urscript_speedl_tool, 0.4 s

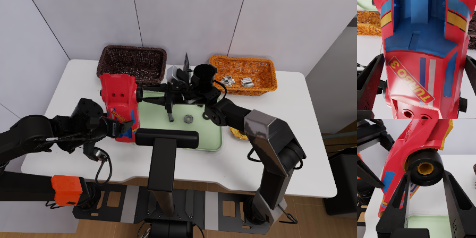R -96 520 379, -100 6 6, 6 2 100, 35. L -185 574 322, 37 67 65, -92 17 35, 90. Camera 799, 0 87 49, 100 -1 0

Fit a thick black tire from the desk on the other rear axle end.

speedl(in_tool([0.003, 0.001, 0.014, 0.00, 0.00, 0.00]), a=5) # right
rq_move(163) # right
speedl(in_tool([-0.001, -0.001, 0.000, 0.00, 0.00, 0.00]), a=5) # left
rq_move(119) # left
